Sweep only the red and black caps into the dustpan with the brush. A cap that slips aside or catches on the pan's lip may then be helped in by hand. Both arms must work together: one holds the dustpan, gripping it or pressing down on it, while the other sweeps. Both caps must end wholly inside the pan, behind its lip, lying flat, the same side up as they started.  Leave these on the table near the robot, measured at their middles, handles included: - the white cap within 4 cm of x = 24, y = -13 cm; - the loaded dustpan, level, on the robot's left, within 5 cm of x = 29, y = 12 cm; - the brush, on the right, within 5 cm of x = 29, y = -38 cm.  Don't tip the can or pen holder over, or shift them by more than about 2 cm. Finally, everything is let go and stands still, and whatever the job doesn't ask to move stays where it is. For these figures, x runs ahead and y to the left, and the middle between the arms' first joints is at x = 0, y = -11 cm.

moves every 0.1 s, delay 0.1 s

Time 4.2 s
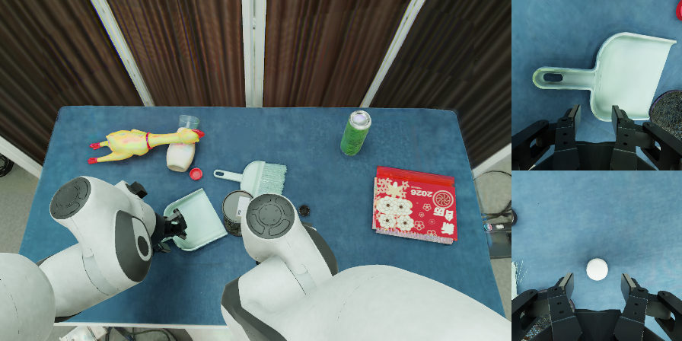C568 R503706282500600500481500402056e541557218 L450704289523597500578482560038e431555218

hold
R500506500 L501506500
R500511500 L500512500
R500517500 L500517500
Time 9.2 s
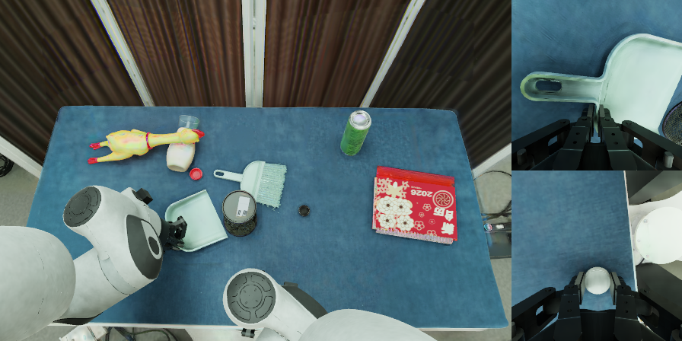C568 R495716255500600500480500402030e536557217 L450713289523597500578481560005e429558230

R500499500500500499519
R501499501500500499511
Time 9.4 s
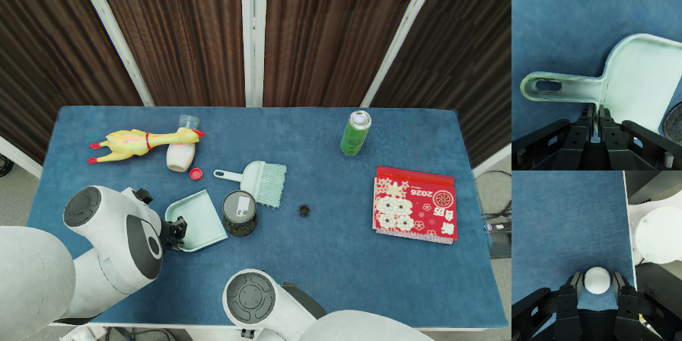C568 R496716255500600500480500402046e536557217 L450713289523597500578481560005e429558230

R500489501
R499481500
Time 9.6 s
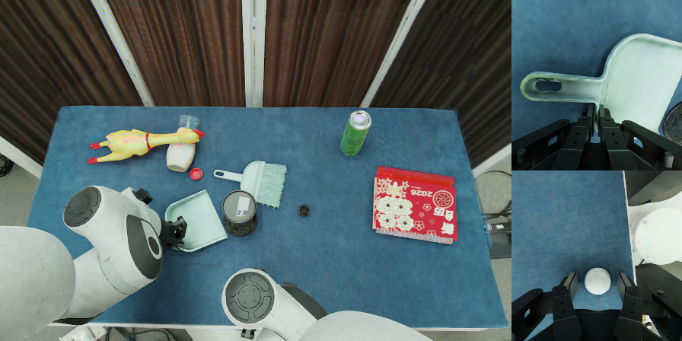C568 R496715256500600500480500402048e537557215 L450713289523597500578481560005e429558230

R500470500
R500465501
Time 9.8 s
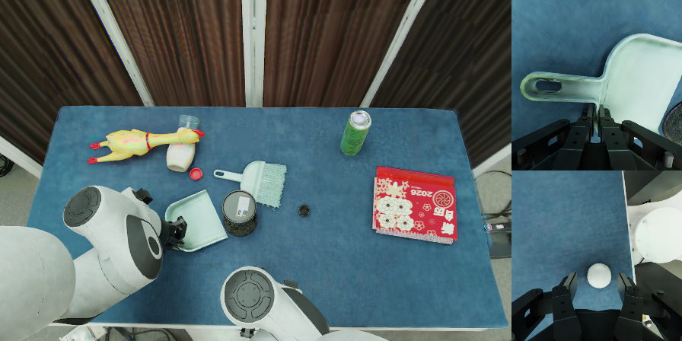C568 R495709256501600500480500402048e538554206 L450713289523597500578481560005e429558230

R499466508
R498468513
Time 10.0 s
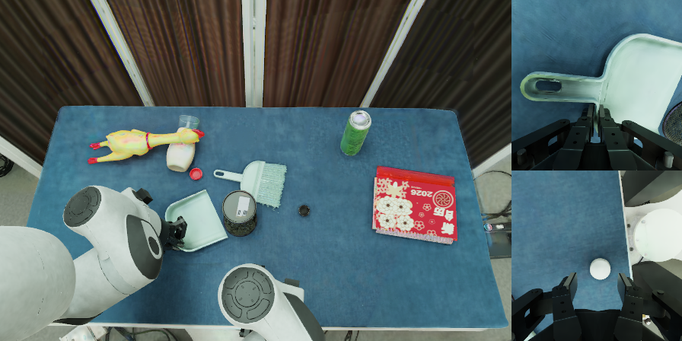C568 R495703257501600501480501402048e539553198 L450713289523597500578481560005e429558230

R497476522
R497480527
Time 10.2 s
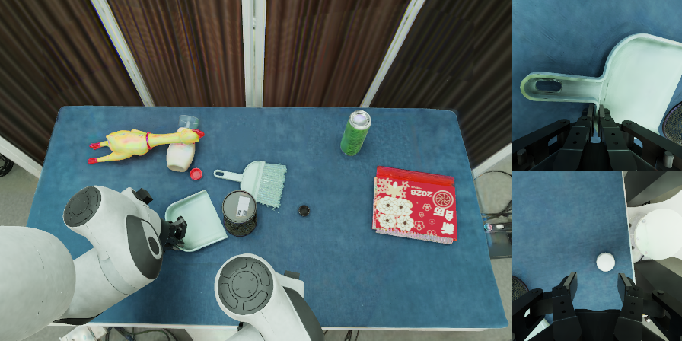C568 R495696261500600500480501402048e540553193 L450713289523597500578481560005e429558230

R497487532499501499500
R497492534
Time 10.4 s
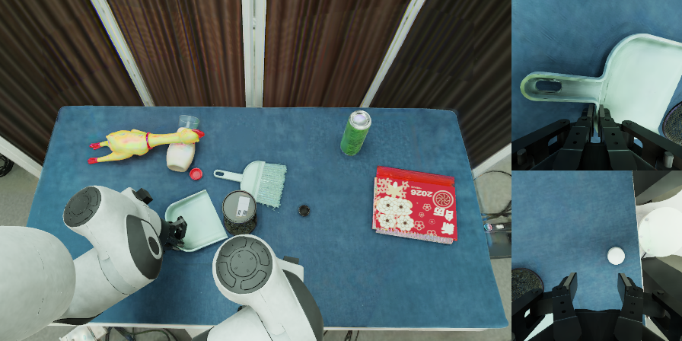C568 R494692268501600500480500402048e541553194 L450713289523597500578481560005e429558230

R495496536
R494496535
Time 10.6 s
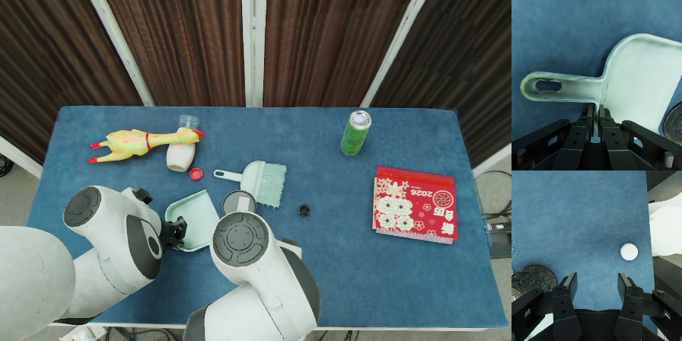C568 R494691275501600500479500402048e540553199 L450713289523597500578481560005e429558230

R494496535
R494496535
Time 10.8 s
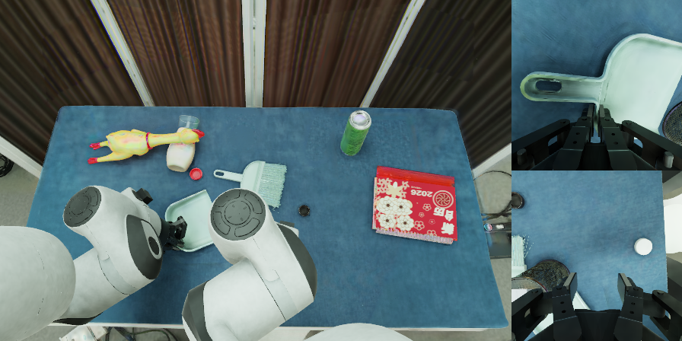C568 R493690282501600500479500402048e540554205 L450713289523597500578481560005e429558230

R494498535
R494499535500501499500
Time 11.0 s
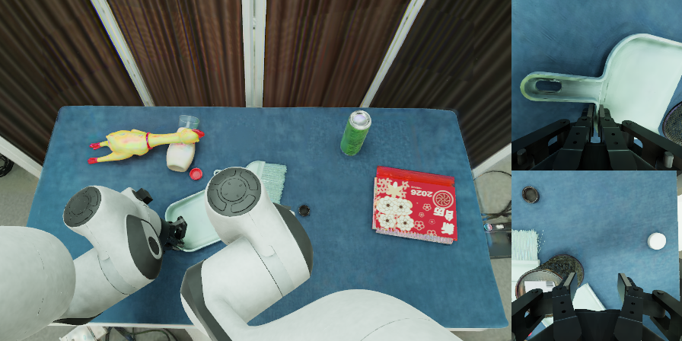C568 R492690287501600500479500402048e540555209 L450713289523597500578481560005e429558230

R492500535
R491500535
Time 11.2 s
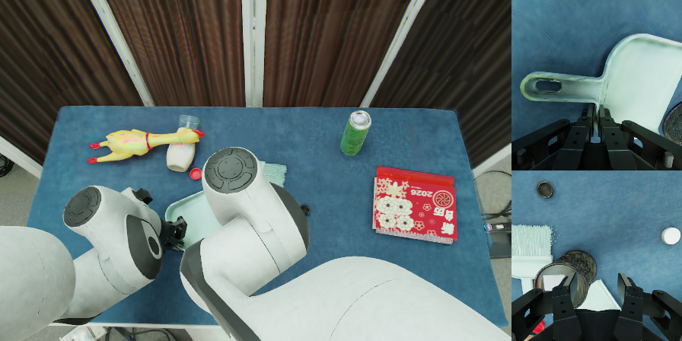C568 R490689296501600500479501402048e540557217 L450713289523597500578481560005e429558230

R492501535499501499500
R492501535
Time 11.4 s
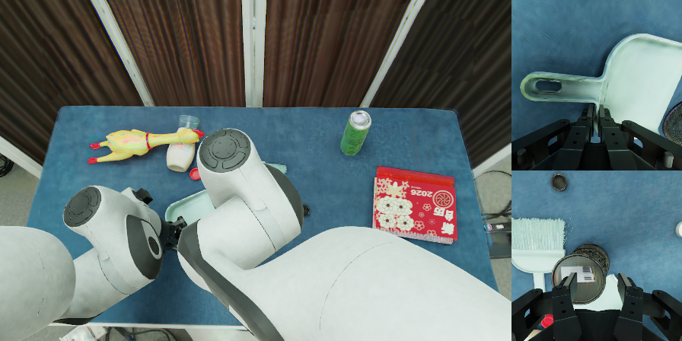C568 R489689303501600500478500402048e540559222 L450713289523597500578481560005e429558230

R491502535
R490502535
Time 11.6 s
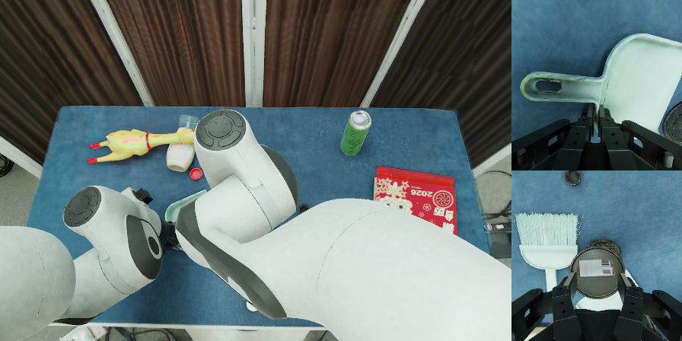C568 R488689309502600500478500402048e540561227 L450713289523597500578481560005e429558230

R491502535
R491502535500501499500
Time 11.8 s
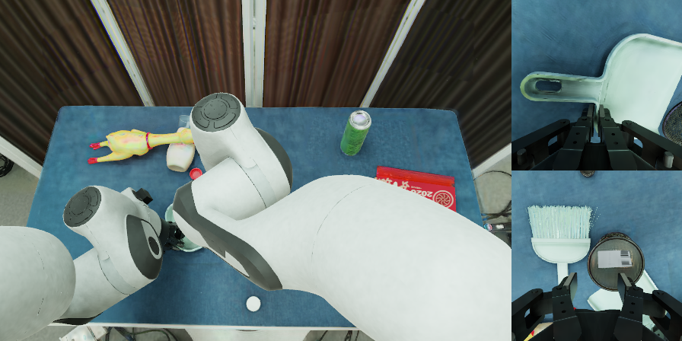C568 R485690318502600500478500403048e539564233 L450713289523597500578481560005e429558230

R490506534
R490510533
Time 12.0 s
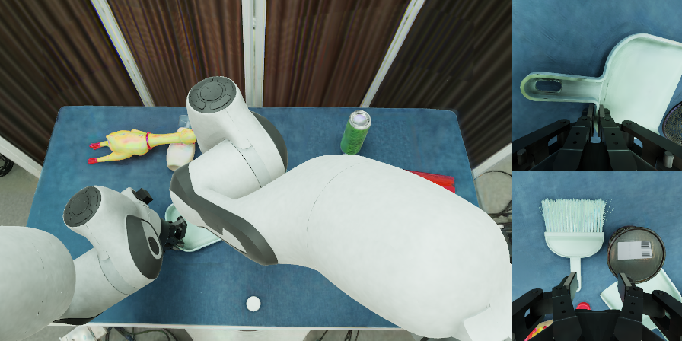C568 R484690323502600500477500403048e538567237 L450713289523597500578481560005e429558230

R493518525499500499500
R496521517
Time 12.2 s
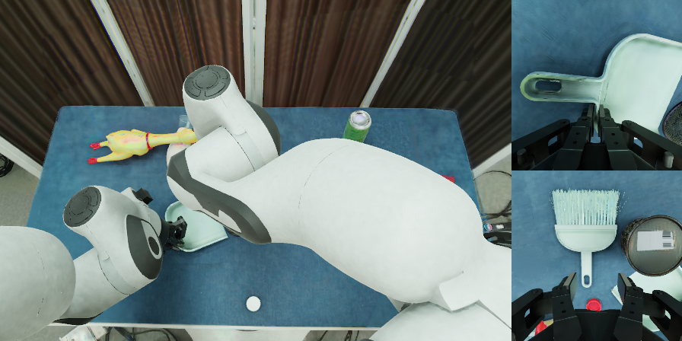C568 R482693329502600500477500403048e537571242 L450713289523597500578481560005e429558230

R497520510
R497510507
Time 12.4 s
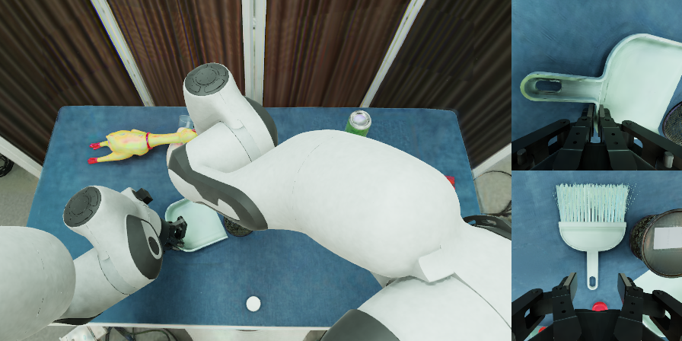C568 R482697332503600499477499403048e536575246 L450713289523597500578481560005e429558230

R499508504
R500510501
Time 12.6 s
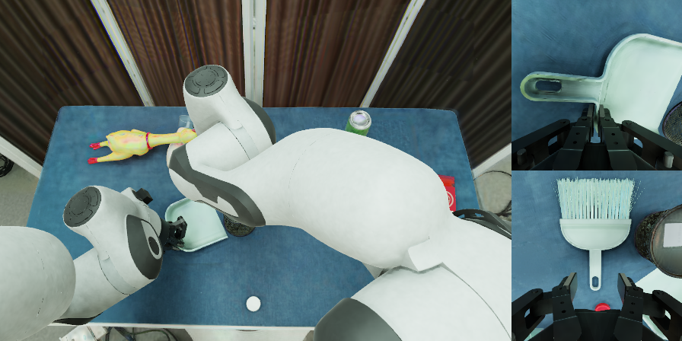C568 R481699333503600499477499403048e535576248 L450713289523597500578481560005e429558230

R500513501
R500512502
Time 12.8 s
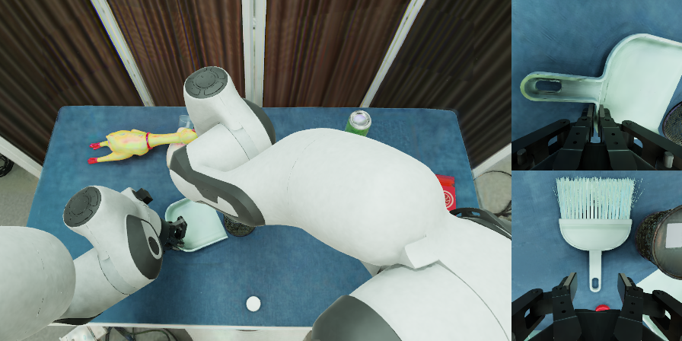C568 R481701333503600499477499403048e535577248 L450713289523597500578481560005e429558230

R500508502
R499507501
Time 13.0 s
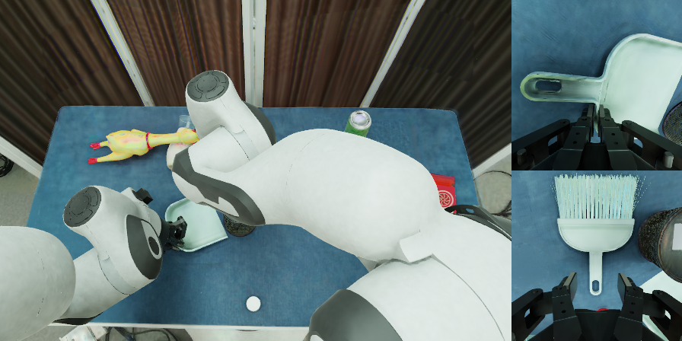C568 R482703333503600499477499403048e535578249 L450713289523597500578481560005e429558230

R499509501
R500509502500501499500
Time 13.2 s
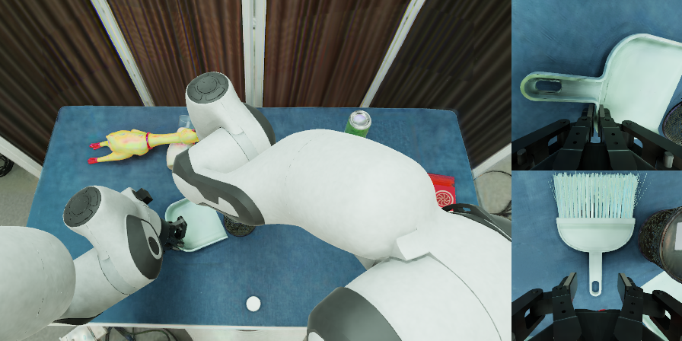C568 R481704333503600499477499403048e535579250 L450713289523597500578481560005e429558230

R500506502
R499502501
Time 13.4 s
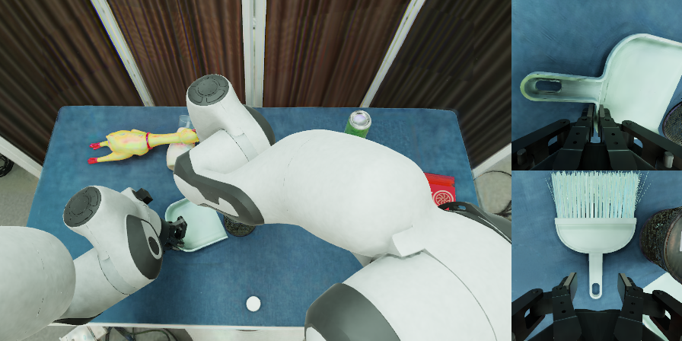C568 R481706333503600499476499403048e534579250 L450713289523597500578481560005e429558230

hold
hold
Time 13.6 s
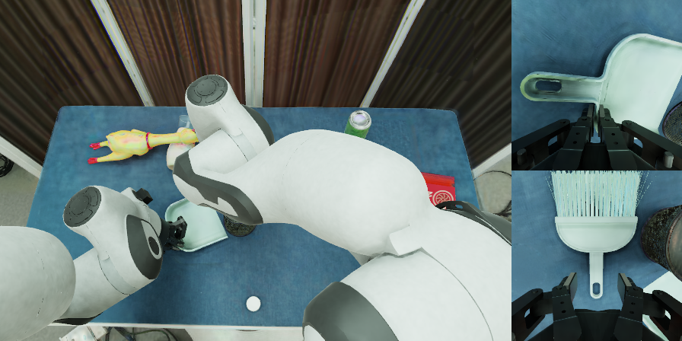C568 R481706333503600499476499403048e534580251 L450713289523597500578481560005e429558230

hold
R501506500
R501512501
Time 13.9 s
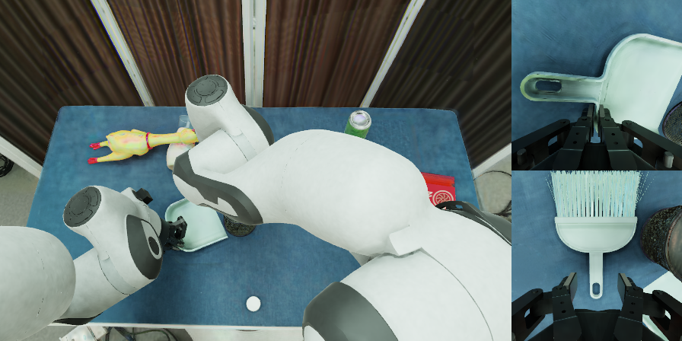C568 R481706333503600499476499403048e534580251 L450713289523597500578481560005e429558230

R500519501
R498520502
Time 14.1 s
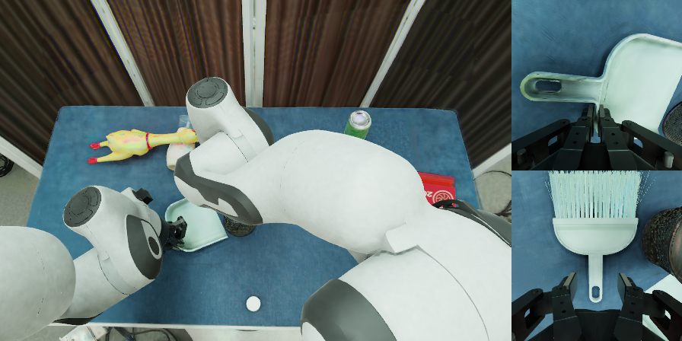C568 R482710333504600498476499403048e534581252 L450713289523597500578481560005e429558230

R498516502
R499511502
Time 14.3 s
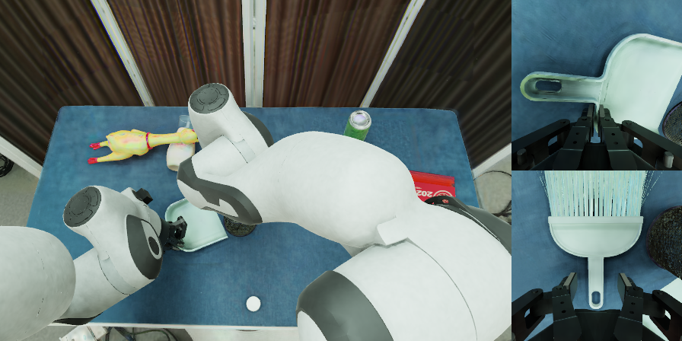C568 R481713333504600498476499403048e533583253 L450713289523597500578481560005e429558230

R500508502
R500507501
